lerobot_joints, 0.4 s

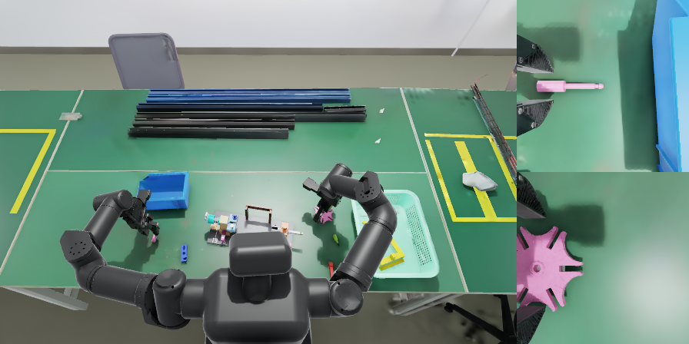R joints 79 -144 -42 -80 -86 46 16, 472 -304 26, -1 -1 -100, 77 -64 0, 98. L joints 119 106 107 -82 105 72 22, 356 485 58, 2 0 -100, 0 -100 0, 34. Camera -161 -12 1384, 54 1 -84, 1 -100 -1
{"right_j1.pos": 79.2, "right_j2.pos": -144.4, "right_j3.pos": -42.4, "right_j4.pos": -79.6, "right_j5.pos": -86.1, "right_j6.pos": 46.4, "right_j7.pos": 16.0, "right_grip.pos": 90, "left_j1.pos": 118.9, "left_j2.pos": 105.8, "left_j3.pos": 107.5, "left_j4.pos": -81.8, "left_j5.pos": 105.5, "left_j6.pos": 72.3, "left_j7.pos": 21.7, "left_grip.pos": 31}

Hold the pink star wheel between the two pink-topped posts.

{"right_j1.pos": 79.2, "right_j2.pos": -144.1, "right_j3.pos": -42.5, "right_j4.pos": -79.6, "right_j5.pos": -85.8, "right_j6.pos": 45.9, "right_j7.pos": 16.1, "right_grip.pos": 47, "left_j1.pos": 118.9, "left_j2.pos": 105.8, "left_j3.pos": 107.5, "left_j4.pos": -81.8, "left_j5.pos": 105.5, "left_j6.pos": 72.3, "left_j7.pos": 21.7, "left_grip.pos": 32}
